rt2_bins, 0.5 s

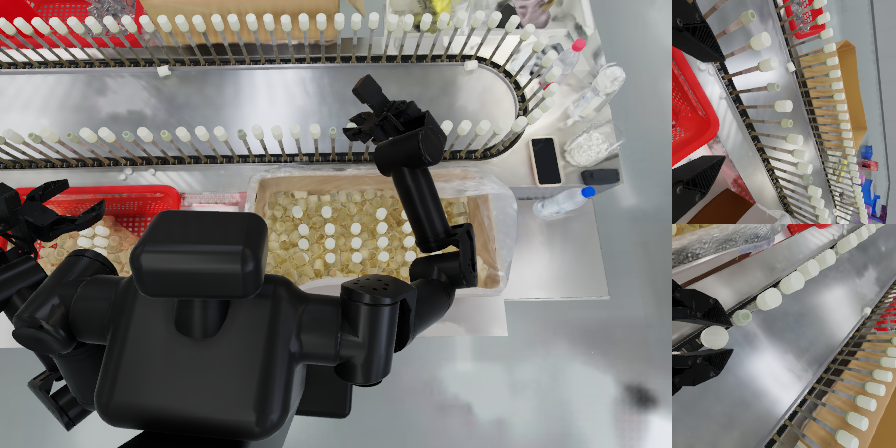R 512 -174 363, 30 52 -80, 86 -51 0, 27. L 259 443 412, 75 -30 -59, -38 -93 0, 103. Camera 30 -177 1322, 22 2 -98, 10 -100 0

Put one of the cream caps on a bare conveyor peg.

0 128 128 128 128 128 128 156 128 128 128 128 128 128 0
